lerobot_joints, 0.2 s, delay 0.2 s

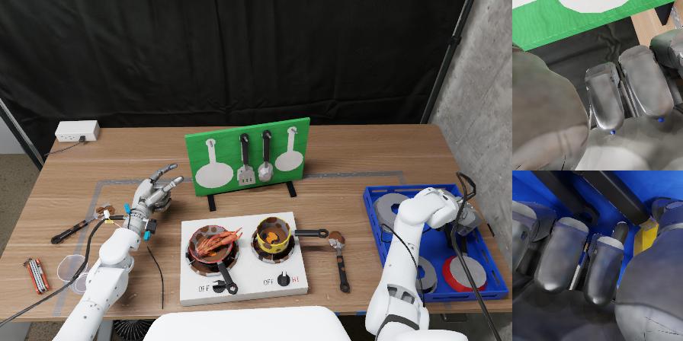R joints -30 -6 24 -70 -97 -43 40, 548 -606 20, 6 0 -100, 3 100 0, 30, tips -63 -143 232, -59 -181 233, -30 -144 134, -9 -147 130, 10 -154 122. L joints 46 32 22 -73 -37 -16 -7, 650 195 152, 35 -93 9, 84 27 -47, 95, tips -74 115 223, -77 229 222, -30 153 127, -9 155 124, 10 161 115. Camera -88 3 1013, 66 -3 -75, -4 -100 0
{"right_j1.pos": -29.7, "right_j2.pos": -6.4, "right_j3.pos": 24.0, "right_j4.pos": -69.6, "right_j5.pos": -96.9, "right_j6.pos": -42.8, "right_j7.pos": 40.2, "right_grip.pos": 31, "right_thumb_x.pos": -62.6, "right_thumb_y.pos": -143.4, "right_thumb_z.pos": 232.3, "right_index_x.pos": -58.9, "right_index_y.pos": -181.3, "right_index_z.pos": 232.7, "right_middle_x.pos": -29.8, "right_middle_y.pos": -144.3, "right_middle_z.pos": 133.9, "right_ring_x.pos": -9.0, "right_ring_y.pos": -146.7, "right_ring_z.pos": 130.4, "right_little_x.pos": 10.0, "right_little_y.pos": -153.6, "right_little_z.pos": 122.4, "left_j1.pos": 45.6, "left_j2.pos": 32.1, "left_j3.pos": 22.5, "left_j4.pos": -72.8, "left_j5.pos": -37.0, "left_j6.pos": -15.7, "left_j7.pos": -6.5, "left_grip.pos": 100, "left_thumb_x.pos": -74.4, "left_thumb_y.pos": 115.2, "left_thumb_z.pos": 223.1, "left_index_x.pos": -77.3, "left_index_y.pos": 228.9, "left_index_z.pos": 221.9, "left_middle_x.pos": -30.0, "left_middle_y.pos": 153.3, "left_middle_z.pos": 127.4, "left_ring_x.pos": -9.1, "left_ring_y.pos": 155.0, "left_ring_z.pos": 123.5, "left_little_x.pos": 10.2, "left_little_y.pos": 160.8, "left_little_z.pos": 115.3}

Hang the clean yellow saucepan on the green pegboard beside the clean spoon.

{"right_j1.pos": -29.7, "right_j2.pos": -6.3, "right_j3.pos": 24.4, "right_j4.pos": -69.0, "right_j5.pos": -96.5, "right_j6.pos": -42.7, "right_j7.pos": 39.5, "right_grip.pos": 34, "right_thumb_x.pos": -62.2, "right_thumb_y.pos": -144.2, "right_thumb_z.pos": 232.1, "right_index_x.pos": -58.6, "right_index_y.pos": -180.5, "right_index_z.pos": 232.5, "right_middle_x.pos": -29.8, "right_middle_y.pos": -144.3, "right_middle_z.pos": 134.0, "right_ring_x.pos": -9.0, "right_ring_y.pos": -146.7, "right_ring_z.pos": 130.4, "right_little_x.pos": 10.0, "right_little_y.pos": -153.6, "right_little_z.pos": 122.4, "left_j1.pos": 45.6, "left_j2.pos": 32.1, "left_j3.pos": 22.5, "left_j4.pos": -72.8, "left_j5.pos": -37.0, "left_j6.pos": -15.7, "left_j7.pos": -6.5, "left_grip.pos": 100, "left_thumb_x.pos": -74.4, "left_thumb_y.pos": 115.2, "left_thumb_z.pos": 223.1, "left_index_x.pos": -77.3, "left_index_y.pos": 228.9, "left_index_z.pos": 221.9, "left_middle_x.pos": -30.0, "left_middle_y.pos": 153.3, "left_middle_z.pos": 127.4, "left_ring_x.pos": -9.0, "left_ring_y.pos": 155.0, "left_ring_z.pos": 123.6, "left_little_x.pos": 10.2, "left_little_y.pos": 160.8, "left_little_z.pos": 115.3}
